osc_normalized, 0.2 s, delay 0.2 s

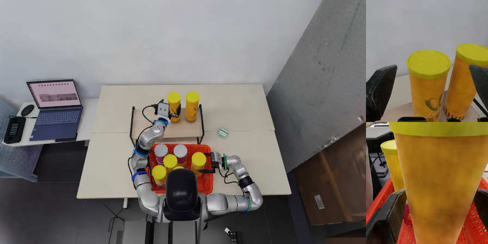R 203 -85 188, 0 99 -14, 100 0 0, 67. L 448 46 370, 94 -34 -6, -34 -94 0, 81. Camera -129 11 1174, 50 -2 -86, -3 -100 1

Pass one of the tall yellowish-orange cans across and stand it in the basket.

[-0.001, 0.107, -0.104, 0.030, -0.004, 0.011, -0.31, 0.120, -0.036, -0.097, -0.001, -0.002, 0.042, -1.00]
